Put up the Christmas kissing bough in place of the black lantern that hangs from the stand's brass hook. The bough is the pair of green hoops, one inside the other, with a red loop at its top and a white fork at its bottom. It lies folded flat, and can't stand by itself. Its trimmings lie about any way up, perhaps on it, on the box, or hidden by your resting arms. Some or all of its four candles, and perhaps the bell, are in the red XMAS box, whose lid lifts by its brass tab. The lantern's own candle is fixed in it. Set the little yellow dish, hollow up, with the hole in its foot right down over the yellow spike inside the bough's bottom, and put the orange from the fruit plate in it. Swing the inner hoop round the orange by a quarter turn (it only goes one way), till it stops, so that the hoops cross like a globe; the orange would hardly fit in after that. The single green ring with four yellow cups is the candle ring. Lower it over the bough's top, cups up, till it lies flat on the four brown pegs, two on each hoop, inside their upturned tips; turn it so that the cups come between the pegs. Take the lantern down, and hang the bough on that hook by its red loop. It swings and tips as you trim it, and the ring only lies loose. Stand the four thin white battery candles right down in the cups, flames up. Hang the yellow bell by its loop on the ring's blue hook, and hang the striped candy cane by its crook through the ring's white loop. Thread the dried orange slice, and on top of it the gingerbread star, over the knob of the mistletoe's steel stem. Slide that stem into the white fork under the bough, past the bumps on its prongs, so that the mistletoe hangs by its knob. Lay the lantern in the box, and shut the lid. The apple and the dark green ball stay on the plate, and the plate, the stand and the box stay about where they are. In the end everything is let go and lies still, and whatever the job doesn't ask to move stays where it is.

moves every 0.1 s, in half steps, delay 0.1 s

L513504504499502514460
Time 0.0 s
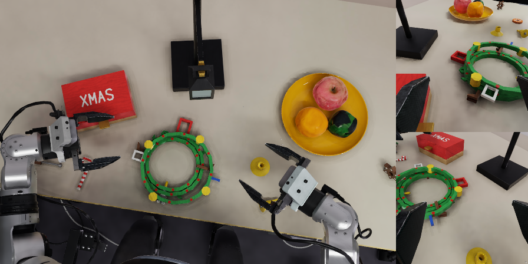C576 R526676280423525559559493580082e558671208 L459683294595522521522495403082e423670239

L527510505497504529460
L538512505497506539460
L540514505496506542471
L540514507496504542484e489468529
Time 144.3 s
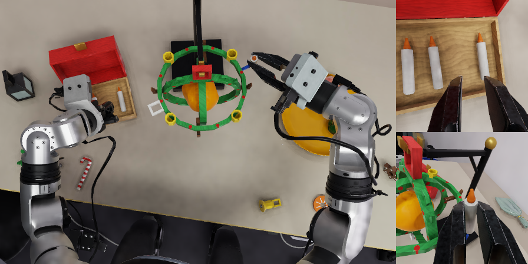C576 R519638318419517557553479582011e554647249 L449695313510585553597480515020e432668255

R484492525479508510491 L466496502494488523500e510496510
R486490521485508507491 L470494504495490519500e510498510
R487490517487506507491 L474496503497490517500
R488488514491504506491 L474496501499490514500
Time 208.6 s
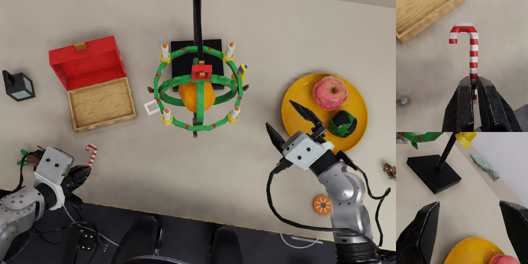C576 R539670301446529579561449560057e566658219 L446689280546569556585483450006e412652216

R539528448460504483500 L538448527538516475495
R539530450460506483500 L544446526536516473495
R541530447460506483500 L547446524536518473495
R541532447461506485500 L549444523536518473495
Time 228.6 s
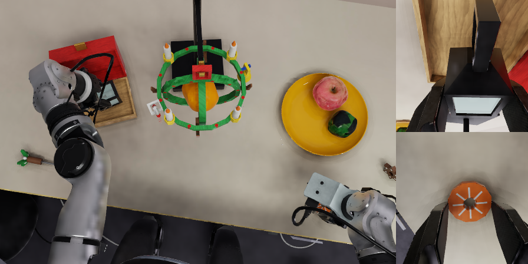C576 R568705262485598509548500588040e570645216 L450697320531594513459501591042e456645274

L500518500
L500518500
L500516500
L502512500
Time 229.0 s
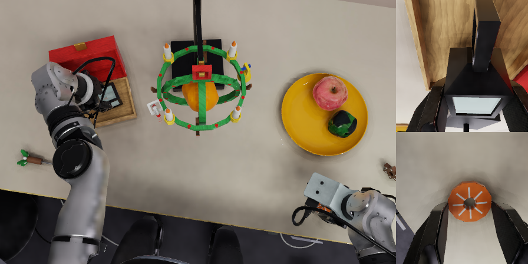C576 R568705262485598509548500588040e570645216 L450700320531594513459501591042e454646274

L502506500e488498500
L500504500e490496500
L500504498
L502504500
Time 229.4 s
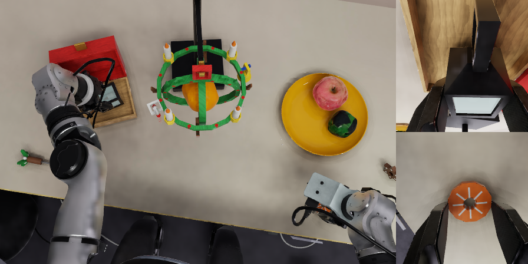C576 R568705262485598509548500588040e570645216 L450700320532594513458501591042e454646274

hold
R500504498
R500504498
hold
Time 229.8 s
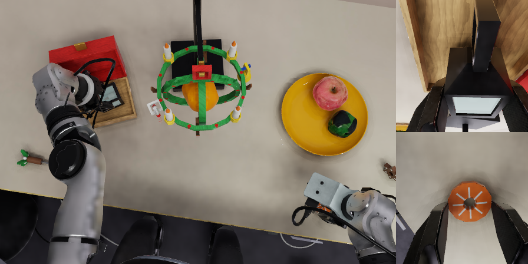C576 R568705262485598509548500588040e570645216 L450701320533594513458502591042e453646274

R498504498
R498502498
R498502498
R498504498
R500504498 L500500500498500500514
L500500500498500500511
R498502498 L502500500498500500510
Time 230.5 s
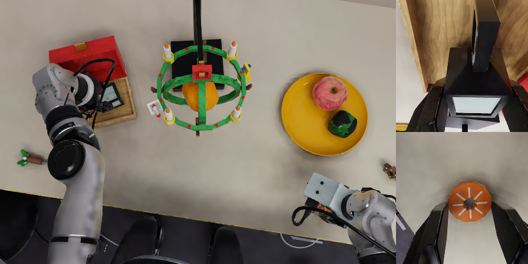C576 R568705262485598509548500588040e570645216 L450701320533594513458502591052e453646274

R498502498
R498504498
hold
L493472495
L487444494
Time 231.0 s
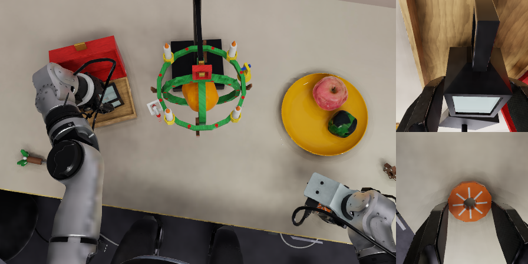C576 R568705262485598509548500588040e570645216 L450700320533594512457503590052e454644274

R498504498 L481432495505508507500
L480438494509516517500
L483460497513524524500
R498504498 L486476501514528530500
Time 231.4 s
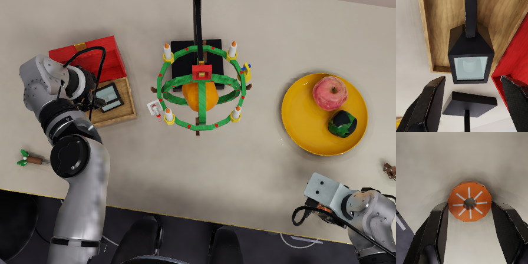C576 R568705262485598509548500588040e570645216 L448689319526596515467494594052e459638275

R498504498 L489484506514530532500
R498504498 L492482510516530532500e526480497
R498504498 L490480512516530532484e522480498
R498504498 L494480511514532532484
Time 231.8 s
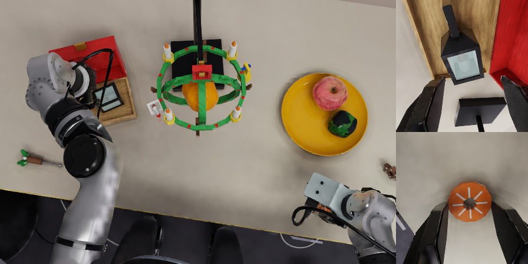C576 R568705262485598509548500588040e570645216 L446686320513597520483483597046e463637274

R498504498 L496482511512532532491
L492474514514532532500
R498504498 L491468518514532532500
R498502498 L494466520514532532500
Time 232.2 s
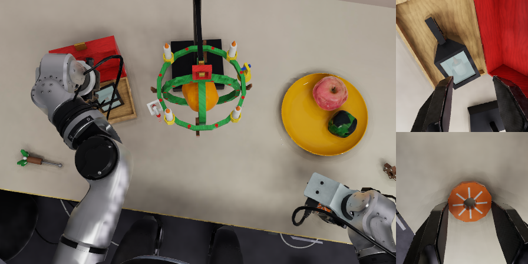C576 R568705262485598509548500588040e570645216 L446684322498597525509475596037e467636274

R498502498 L494466523514534532500
R498504498 L492466524514534532500
L490466524512534530500
R500504498 L491470526510534531500
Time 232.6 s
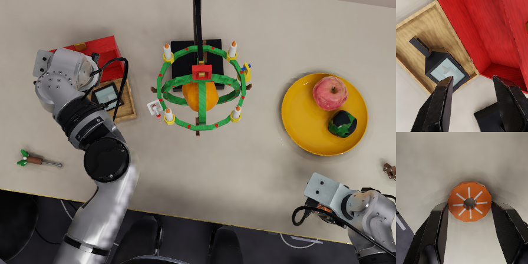C576 R568705262485598509548500588040e570645216 L446679326487593534533472590037e468636274

L491472528512536530500
R498504498 L487474527512534530500
R498502498 L487476527512534530500
R498502498 L489476527511536528500
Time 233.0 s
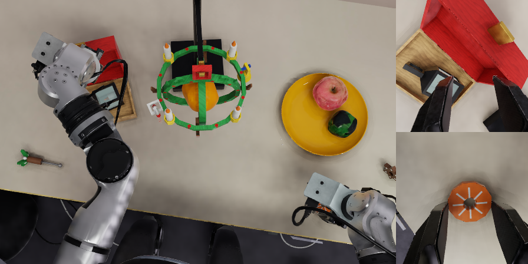C576 R568705262485598509548500588040e570645216 L444676330481589542553474580037e467638274

R498504498 L488478525510536529500
R500504498 L488480523510536529500
L493486516508524519500
R498504498 L492486512508524519500
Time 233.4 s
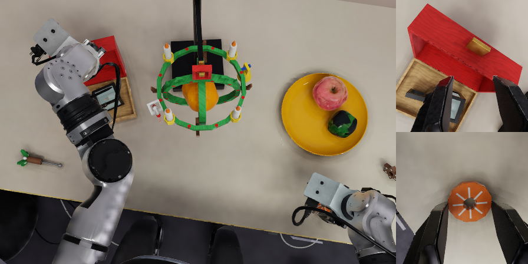C576 R568705262485598509548500588040e570645216 L443674333477584550572480566037e465640274

R498502498 L490484514510526521500
R498502498 L490486510507520517500
R498504498 L490484510508522519500
L490484510510526521500
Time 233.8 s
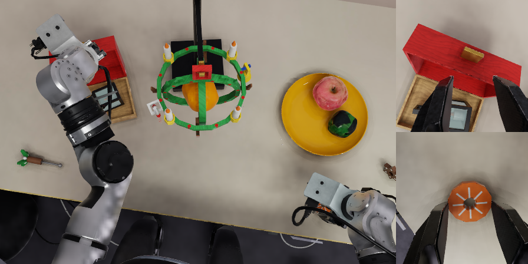C576 R568705262485598509548500588040e570645216 L442673335477580556582485555037e464644274

R500504498 L489488508509532527500
R498502498 L492482510511536526500
R498502498 L496482509511538524500
R498504498 L502480510512540522500
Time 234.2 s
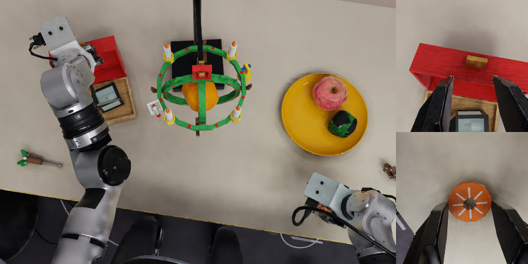C576 R568705262485598509548500588040e570645216 L439674336477574563593497537037e460649273

L505482507509526515500
L505482507507512507500
R498502498 L507486507506504499500
R498502498 L503490504506502497500
